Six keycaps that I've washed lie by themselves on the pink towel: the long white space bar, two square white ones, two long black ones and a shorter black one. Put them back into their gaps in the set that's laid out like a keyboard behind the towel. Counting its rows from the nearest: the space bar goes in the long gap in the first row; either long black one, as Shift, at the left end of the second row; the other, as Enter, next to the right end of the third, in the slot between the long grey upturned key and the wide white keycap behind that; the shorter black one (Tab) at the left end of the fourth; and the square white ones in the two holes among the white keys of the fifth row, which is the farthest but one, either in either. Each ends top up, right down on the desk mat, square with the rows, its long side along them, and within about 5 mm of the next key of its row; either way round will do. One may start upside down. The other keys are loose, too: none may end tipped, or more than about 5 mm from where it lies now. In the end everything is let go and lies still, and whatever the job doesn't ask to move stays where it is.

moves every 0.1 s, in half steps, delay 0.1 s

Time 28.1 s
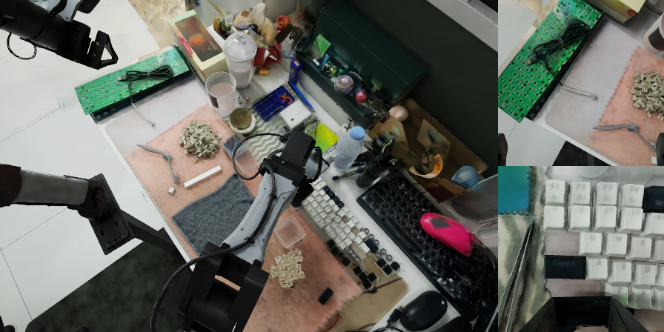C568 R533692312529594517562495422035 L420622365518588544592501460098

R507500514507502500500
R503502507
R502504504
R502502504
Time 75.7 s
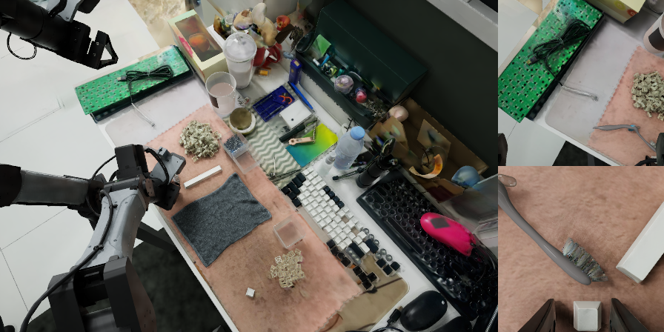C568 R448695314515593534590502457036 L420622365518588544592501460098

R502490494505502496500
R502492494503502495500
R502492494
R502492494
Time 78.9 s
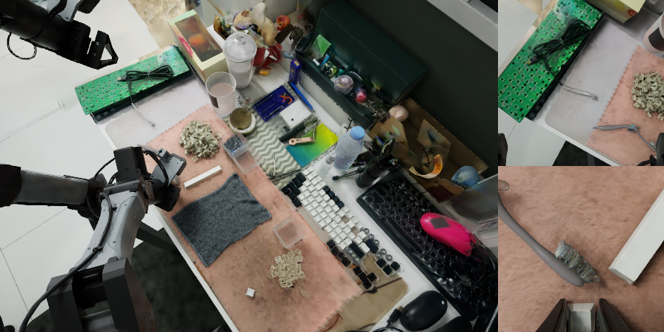C568 R449695314518592536590500456020 L420622365518588544592501460098

R494490498502500501493
R494490498502498501495
R494490498
R494490498
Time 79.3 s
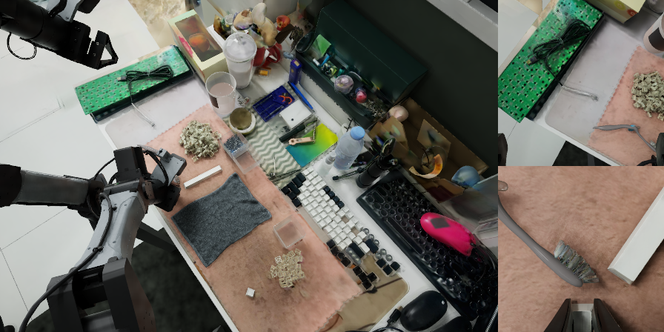C568 R449695314518592536590500456015 L420622365518588544592501460098

R494490498
R493490500502498501507
R494490498
R494490498
R494490498
R494490498
R494490498
R493490500
R494490501
R496490502
R498490503
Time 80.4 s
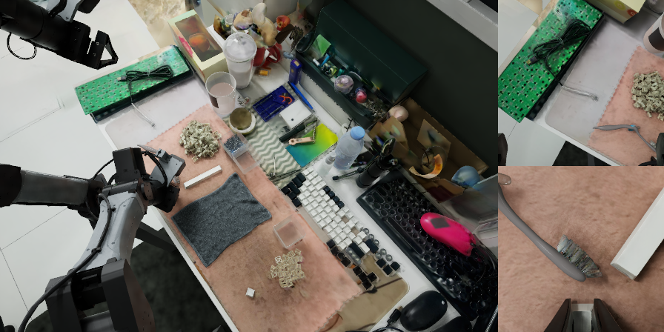C568 R448695313517592536590500456015 L420622365518588544592501460098

R499490504
R499490504
R499490504
R499490504
R499490504
R499490504
R499490504
R499492504
R501494503
R501496503
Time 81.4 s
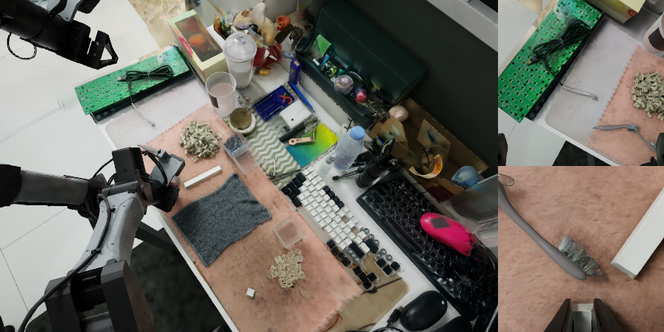C568 R448695313517592536590500457015 L420622365518588544592501460098

R501496503
R501496503
R501496503
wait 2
R498480506506502502500
R498462511511502502500
R497444512515500503500
R498436513517500504500
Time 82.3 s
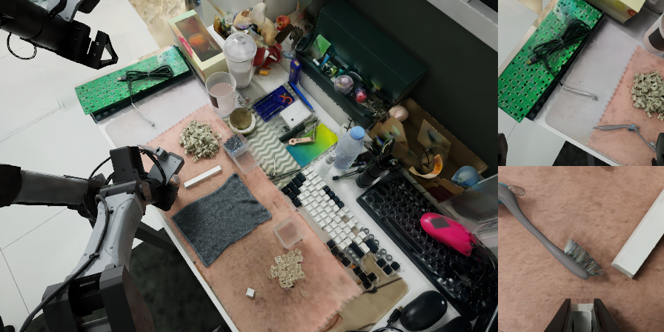C568 R448691314516591539590503457015 L420622365518588544592501460098

R498446511514500504500
R500458507511502502500
R501480503
R501494503
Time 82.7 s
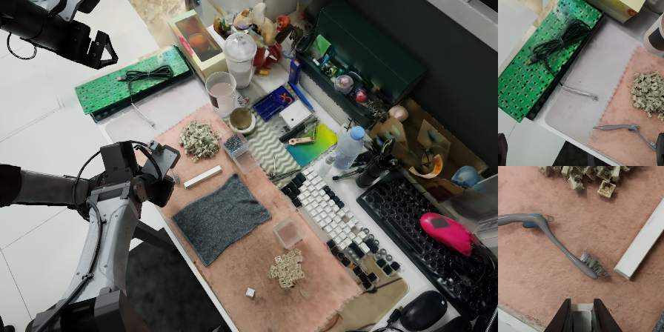C568 R447681316514587546590508457015 L420622365518588544592501460098

hold
hold
hold
hold
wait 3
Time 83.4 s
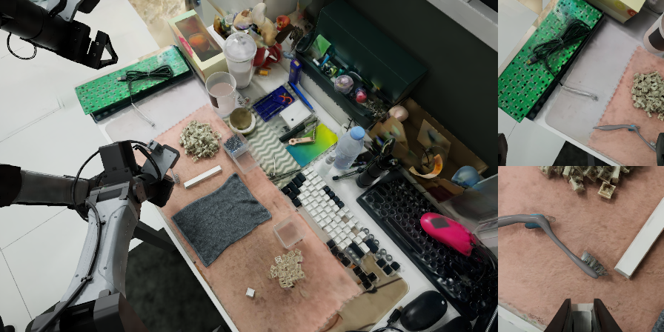C568 R447681316514587547590509457015 L420622365518588544592501460098

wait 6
R503504499
R500504500
R500504500
R500504500
R501504498
R501506498
R501504498
R501504498
R501506498
R501506498
R536472493498504499500
R572438485497508501500
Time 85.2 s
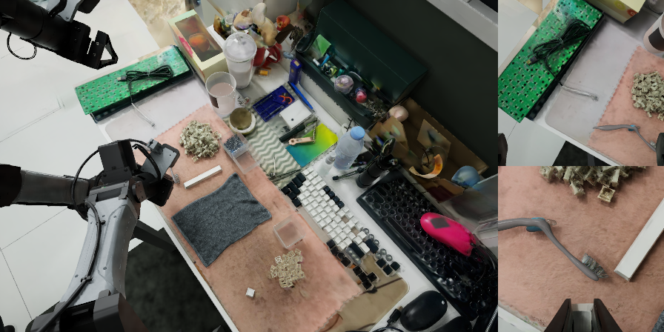C568 R447680316515587546590508456015 L420622365518588544592501460098

R616434483502514501500
R646434489508516503500
R655460480504514501500
R652490466497512501500
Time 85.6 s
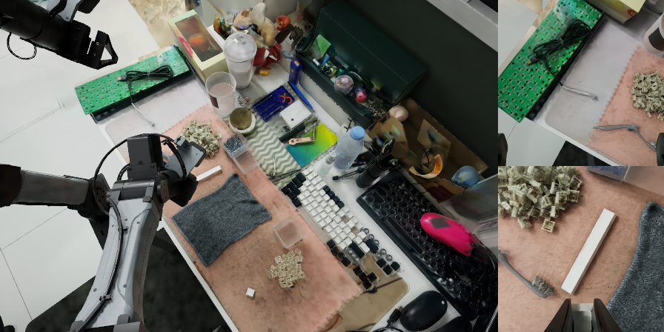C568 R467672314521587544584507446015 L420622365518588544592501460098

R647510455492508502500
R644510456493508503500
R643504458495508504500
R642500459496508502500
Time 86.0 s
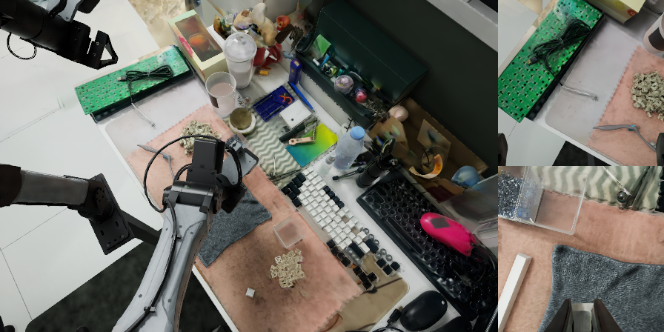C568 R495672309527588539577505436015 L420622365518588544592501460098

R641500464498506503500
R643498472498506503500
R645506476495506504500
R644516475494506506500
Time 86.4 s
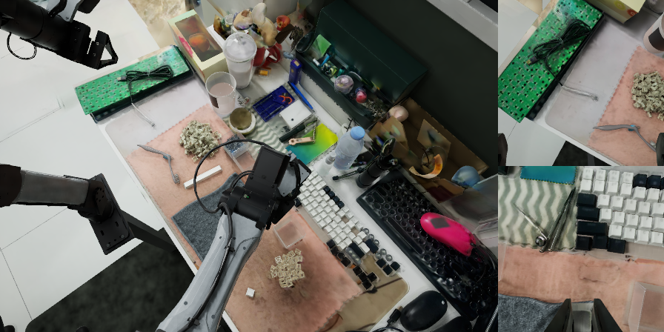C568 R521670302532588535569503428015 L420622365518588544592501460098

R644516475495508504500
R645514476497508505500
R642526477497508505500
R641542475499508504500
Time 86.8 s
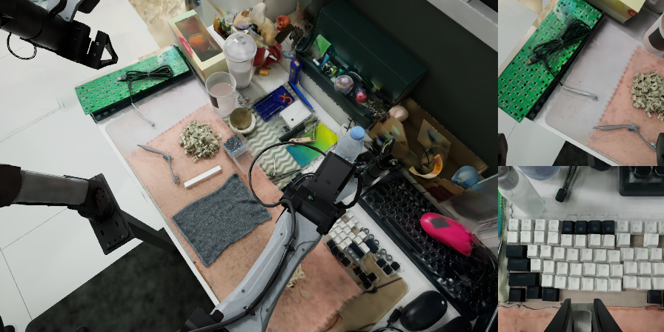C568 R548670297536589528561501421015 L420622365518588544592501460098

R607576480498508506500
R573604484497506508500
R537598495498502506500
R514580500
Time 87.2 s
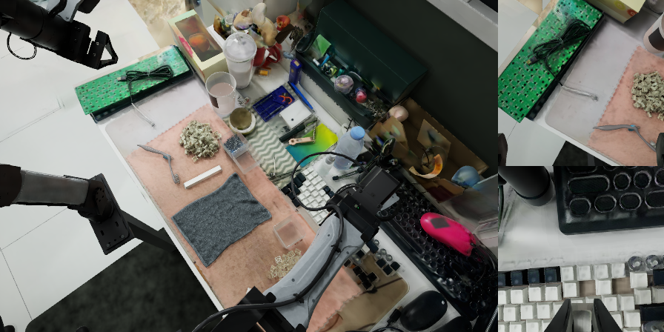C568 R566681293537590523554499416015 L420622365518588544592501460098

R503548499
R494538494500496507500
R491538492499496509500
R491538492499496509500
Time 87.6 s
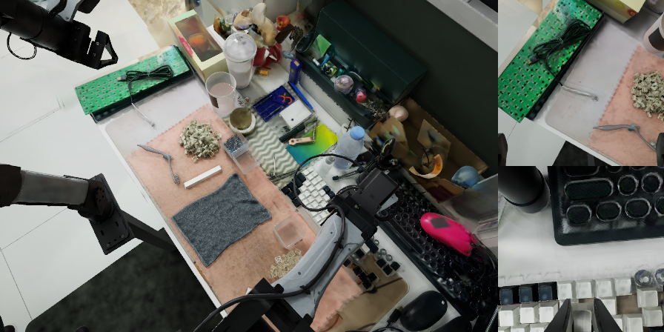C568 R568684295538589524554500416015 L420622365518588544592501460098

R489538491497496508500
R489538491497496508500
R491532492498496506500
R494524494499496504500
R494522494499496504500
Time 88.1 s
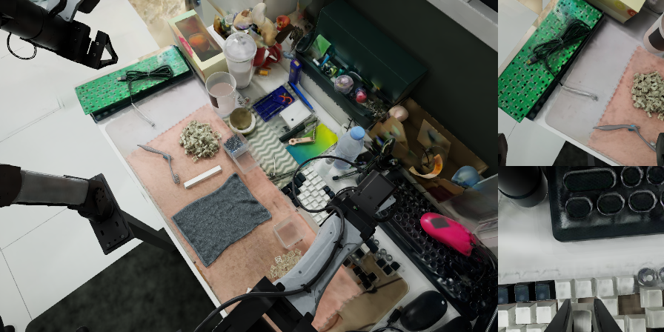C568 R567687294538589524554500416015 L420622365518588544592501460098

R494520494498496506500
R494518494500498507500
R496518495501498506500
R496518495
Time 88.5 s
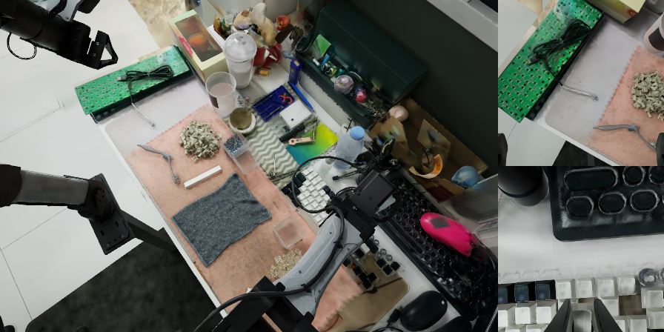C568 R567687294538589524555500416015 L420622365518588544592501460098

R496518492
R496518492
R496518492
R497518493
R497516493
R499514494
R499512494
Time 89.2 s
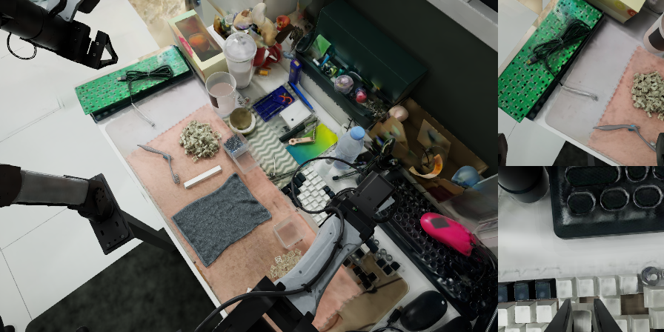C568 R567688294537590525555500416015 L420622365518588544592501460098

R499512494
R499512494
R499512494
R499512494
R499512494
R499510497
R499508497
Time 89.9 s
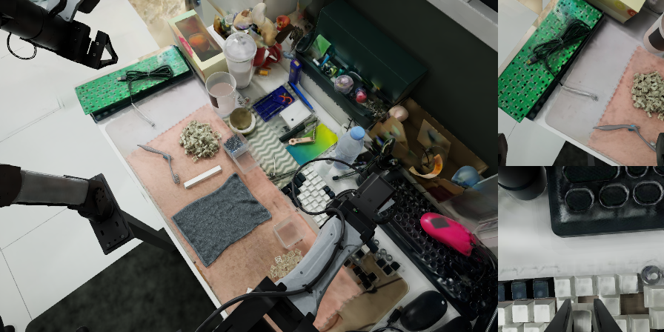C568 R567688294536590525555501417015 L420622365518588544592501460098

R500504500
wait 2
R499510497497500501500
R501514496496500502500
R499518494
R500518493495500504500
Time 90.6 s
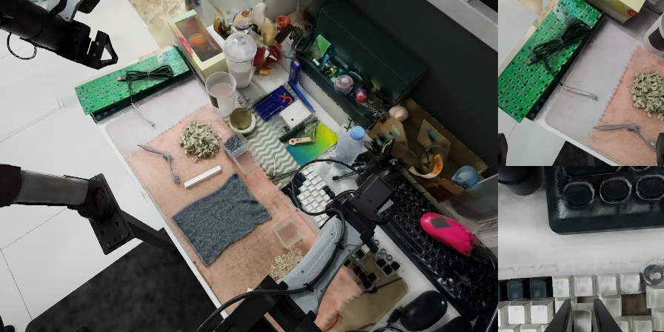C568 R566690294535591524555501417015 L420622365518588544592501460098

R502516494
R502512494
R502504497
hold
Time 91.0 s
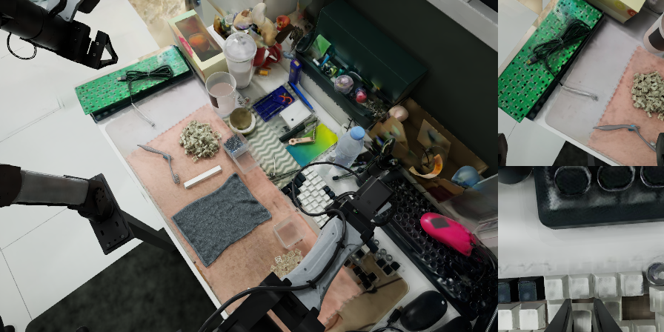C568 R566693293533592523555500417015 L420622365518588544592501460098

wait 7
R502496501
R502496501
R501496503
R501496503
R502496504
R501496503
R501496503
R502496504
R502496504
R502496504
R502496504
R502496504
R502496504
R501496503
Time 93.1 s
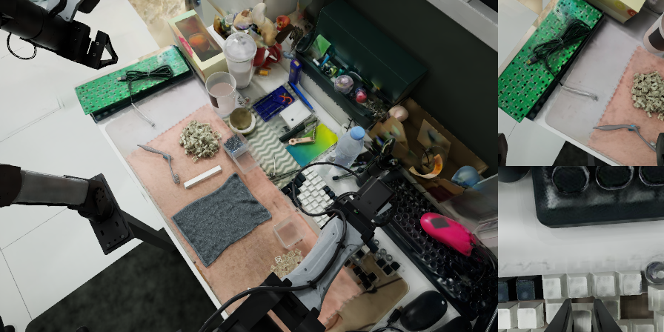C568 R566693292533592522555500417014 L420622365518588544592501460098

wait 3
R498504499
R498510499499500502500
R498510499
R498508499
hold
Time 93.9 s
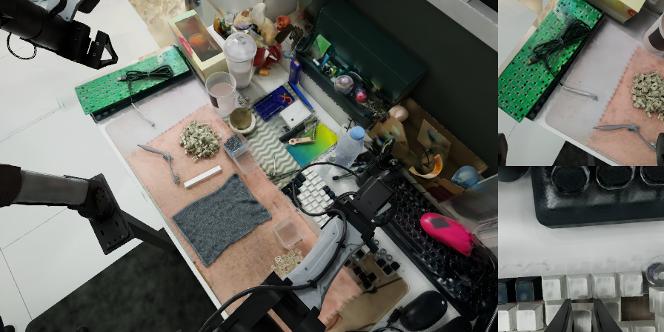C568 R566694292533592522555500417014 L420622365518588544592501460098

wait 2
R500496500
R502492501
R502492501
R503494502
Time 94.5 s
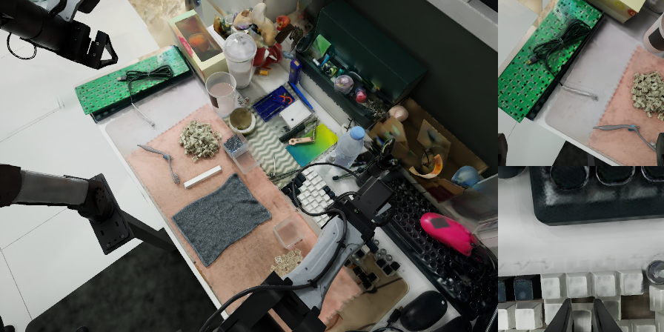C568 R566694292532592522555500417014 L420622365518588544592501460098

hold
hold
R503492502502500497514
R506488506
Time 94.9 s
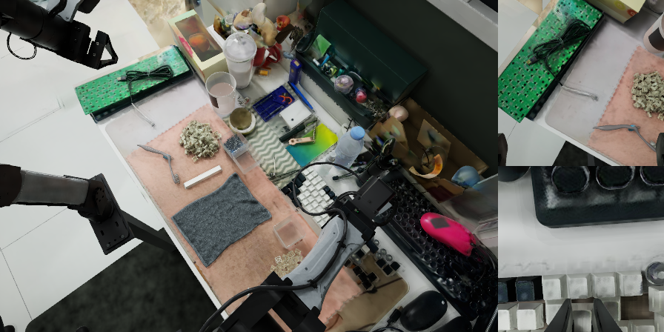C568 R566693292533592522555500417017 L420622365518588544592501460098

R506488506502500497496
R506490506504500498490
R503494502
R502496501
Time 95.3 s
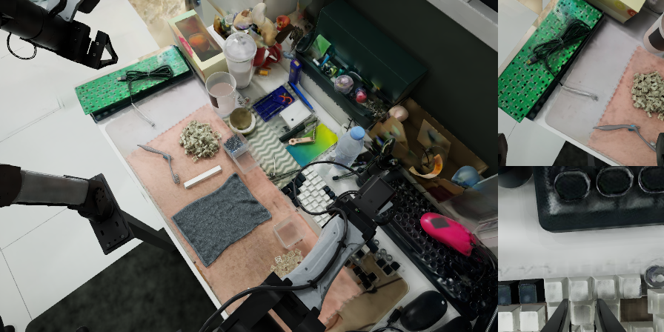C568 R567693293533592522555500417018 L420622365518588544592501460098

R505472503506500494500
R507450507508500491500
R509422508513500487500
R512394510517500482500
R474372521513500487500
R434366528506500494500
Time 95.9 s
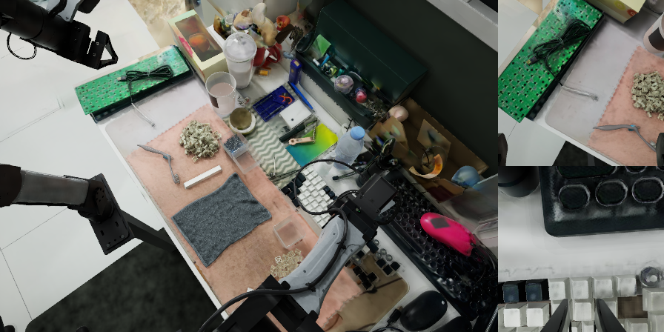C568 R567690293535591524555501417018 L420622365518588544592501460098

R391394541502502501500
R369420557501504503500
R359444553498508506500
R362458546496512507500
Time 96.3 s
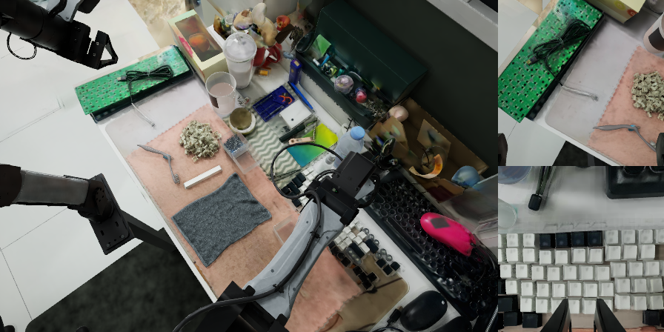C568 R549678299528594521558501419018 L420622365518588544592501460098

R369456543497516505500
R369452546499516504500
R369456546499516504500
R367464546498516506500
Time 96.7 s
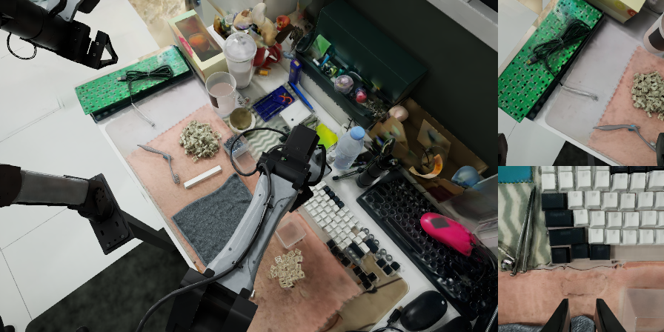C568 R524676306520597513557499418018 L420622365518588544592501460098

R367476546496516509500
R365492545492516512500
R362506543491516513500
R358508545492514516500
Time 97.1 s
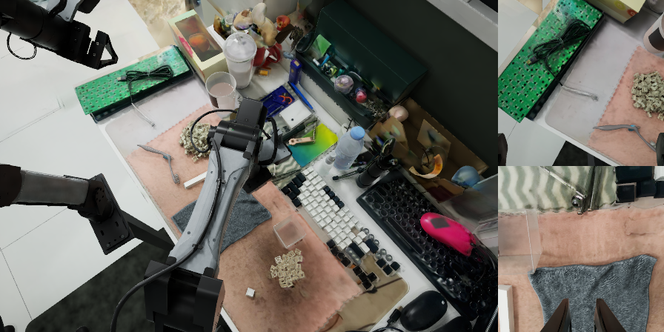C568 R501671313515599508555498417018 L420622365518588544592501460098

R355516546493514517500
R356528544493514517500
R384558534493514517500
R412582524492514516500
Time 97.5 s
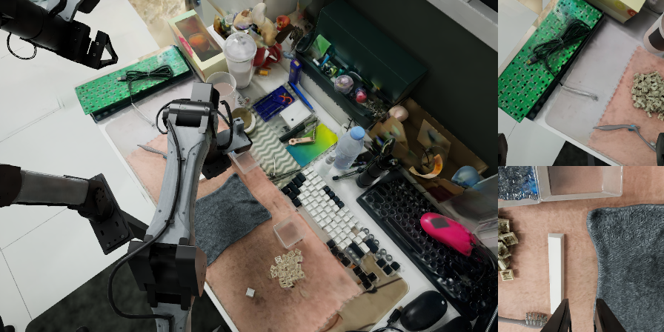C568 R477675320507600501553497415018 L420622365518588544592501460098

R450576510494512513500
R474564507498510506500
R486538496498506503500
R491520489
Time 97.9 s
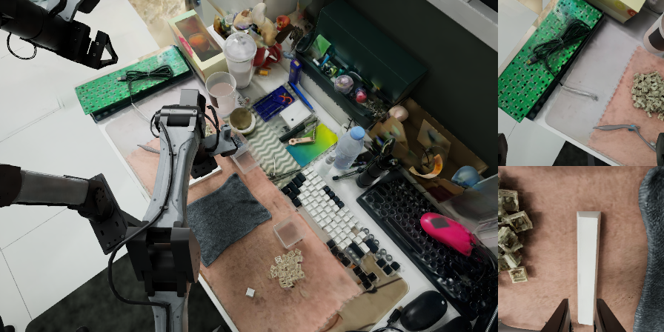C568 R470686323501600499550499413018 L420622365518588544592501460098

R492504494
R493502496
R493502496
R493502496
R493502496
R493502496
R493502496
R493502496
R493502496
R493502496
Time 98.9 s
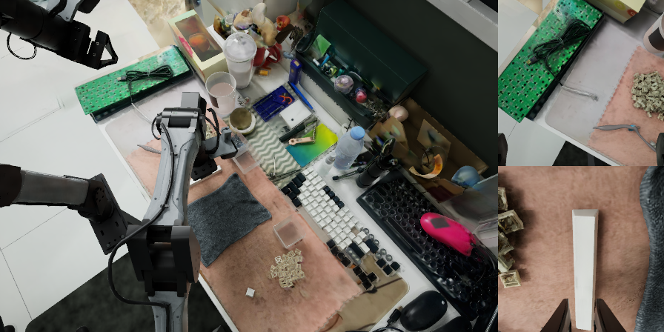C568 R469688323501600498549498413018 L420622365518588544592501460098

R495498497
R494494498
R494490501
R494490501
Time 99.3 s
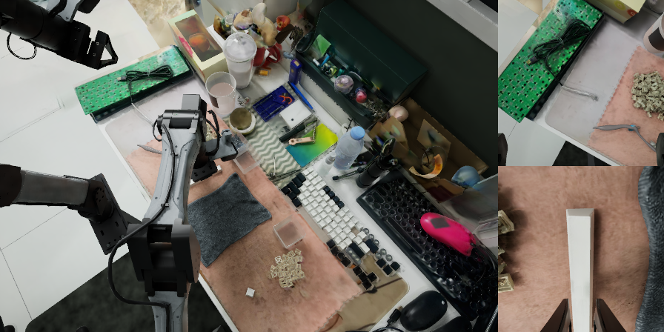C568 R469689322501600497548497412018 L420622365518588544592501460098

R494488501
R494488501
R494488501
R494488501
R494488501
R494488501
R494488501
R496488502
R496488502
R496488502
R498498503503500499517
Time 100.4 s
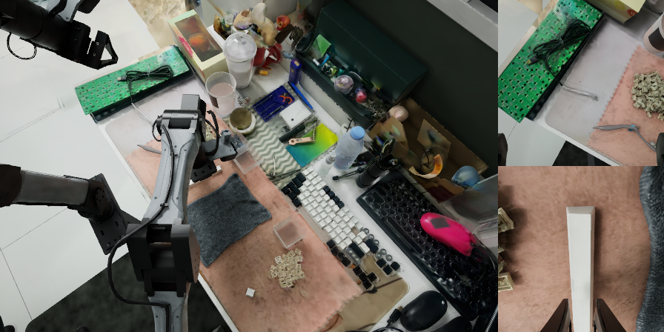C568 R469689322501600497548497412018 L420622365518588544592501460098

R498508503503500499517
R499514502501500498509
R500514500
R500512500
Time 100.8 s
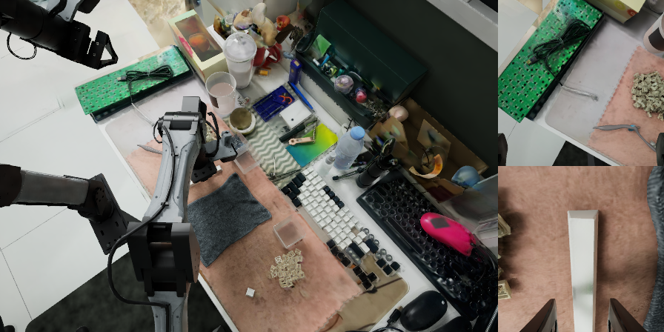C568 R469692322501600497548497412034 L420622365518588544592501460098

R500514500
R501512498
R502512501
R501510498
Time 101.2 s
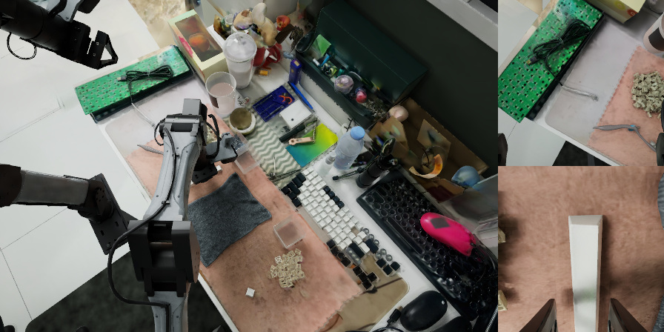C568 R469694322501600497548498412035 L420622365518588544592501460098

R501506498
hold
hold
hold
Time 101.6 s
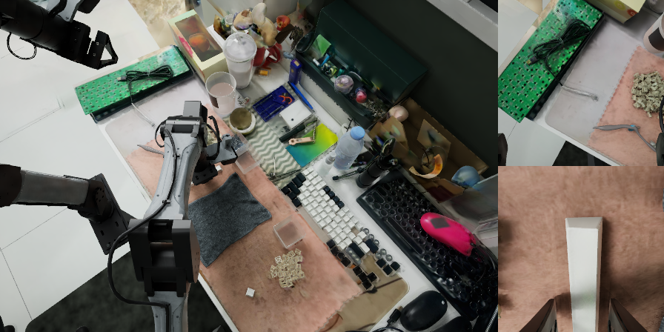C568 R469696322501600497548497412035 L420622365518588544592501460098

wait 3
R502496501
R502496501500500500495
R502496501500500500495
R501496503500500500493
R501496503500500500493
R501496503501500498493
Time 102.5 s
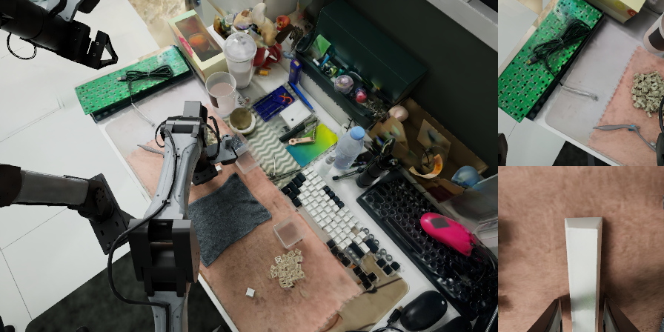C568 R469696322501600497548497412027 L420622365518588544592501460098

R501496506503500499493
R502496501500500500493
R502496501500500500493
R502496501500500500494
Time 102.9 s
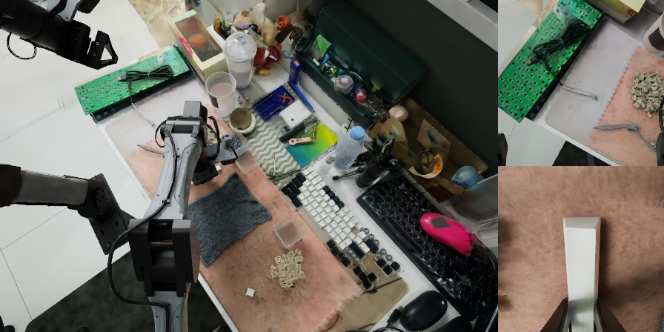C568 R469696322501600497548497412017 L420622365518588544592501460098

R501496503
R501496503
R501496506
R501496506503500499507
R501496506
R502496501
R502496501
R502496501
R502496501
R502496501
R502496501
R502496501
R502496501
R502496501
R502496501
R502496501
R502496501
R502496501
R502496501
R502496501
R502496501
R502496501
R502496501
R502496501
R502496501
R502496501
R502496501
R502496501
R501480503503500499500
R501464506507500500500
R501442510513500499500
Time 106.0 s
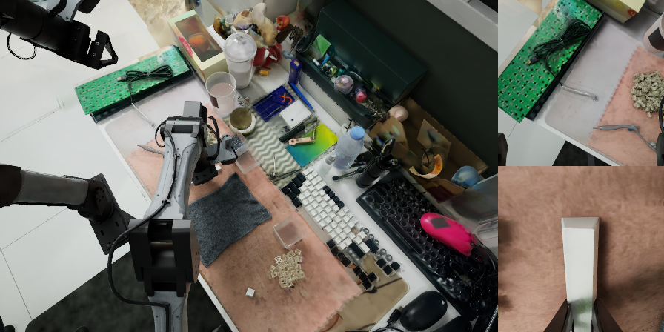C568 R469696322501600497548497412015 L420622365518588544592501460098

R501426513517500499500
R501428510516500498500
R501442506513500499500
R501470503506500499500
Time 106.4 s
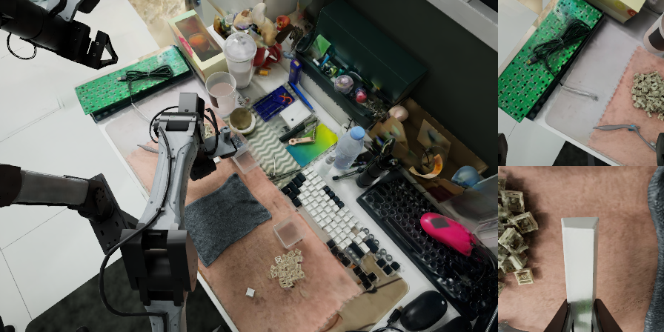C568 R469685324501600506548505412015 L420622365518588544592501460098

R500486500
R501496498
R500496500
R501496498
R501496498
R501496498
R501496498
R501496498
R501496498
R501496498
R500496500
R500496500
R502496501
R502496501
R502496501
R502496501
R502496501
R502496501
R502496501
R502496501
R502496501
R502496501
R502496501
R502496501
R529462488500516500500
R556428477501532503500
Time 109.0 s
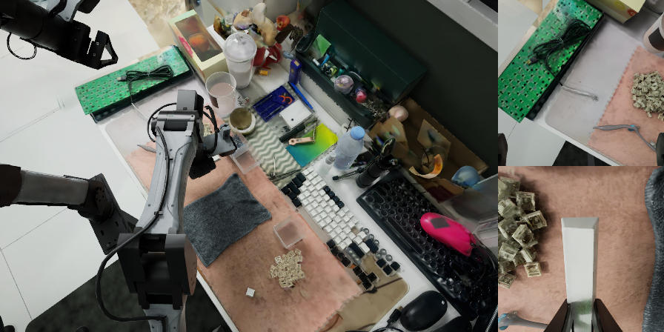C568 R469683324501600507548506412015 L420622365518588544592501460098

R591424467505550503500
R625432467512564503500
R636460451507572504500
R632490446503574507500
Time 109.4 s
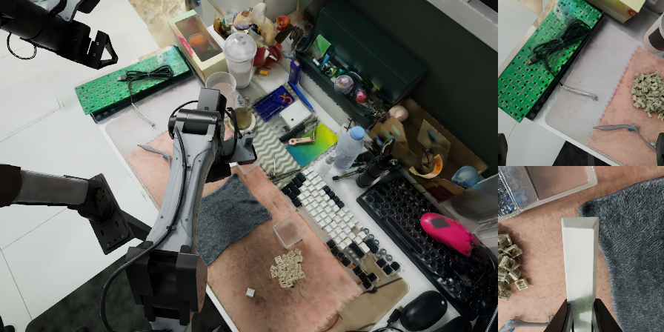C568 R483673317502600507525507403015 L420622365518588544592501460098

R624506443499572509500
R621506441501572510500
R621498443504572508500
R620494445506572509500
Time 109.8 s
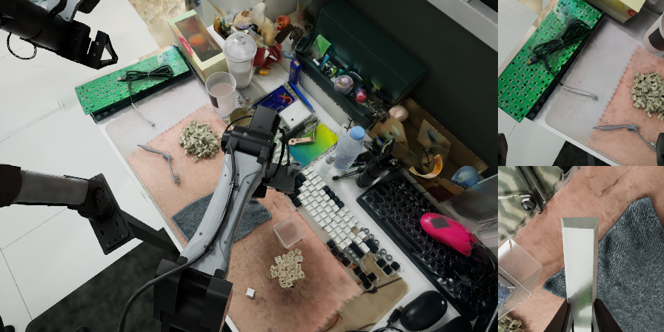C568 R505674307502600506487506401015 L420622365518588544592501460098

R619494447507572507500
R619498447507572507500
R616512447507570507500
R615526449507570507500
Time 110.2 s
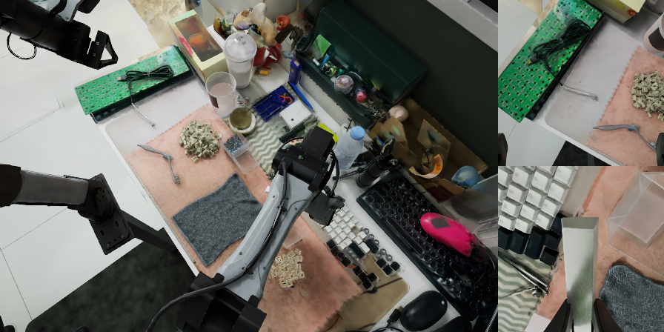C568 R526673297504600507450508414015 L420622365518588544592501460098

R590560461507566507500
R565594471505562511500
R527606477498542513500
R505598484496524514500
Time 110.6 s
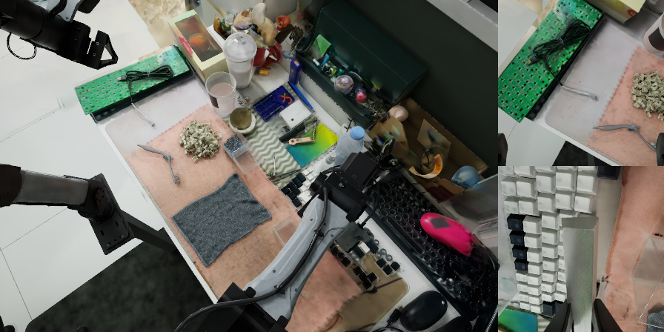C568 R543678291509599513425515436015 L420622365518588544592501460098

R495574489494510513500
R494554491494506513500
R496542495495504511500
R498538496496504509500
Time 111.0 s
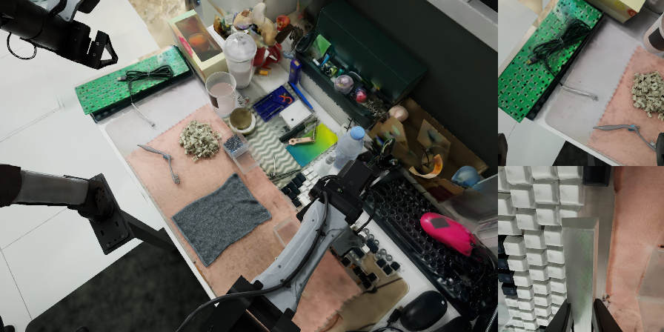C568 R543684291508599512421513440015 L420622365518588544592501460098

R498538496496502509500
R498538496496502509500
R499538494496502509500
R499538494496502509500
R498538496496502509500
R499538494496502509500
R499538494496502509500
R499538494496502509500
R499538494496502509500
R499536494496502509500
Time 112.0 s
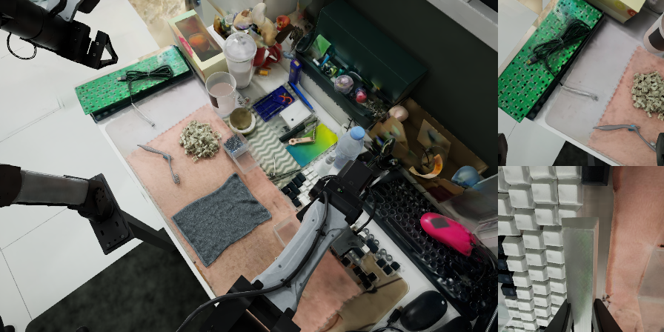C568 R542685291507599511421513440015 L420622365518588544592501460098

R499530494497502508500
R499516497
R500508500
R501508498
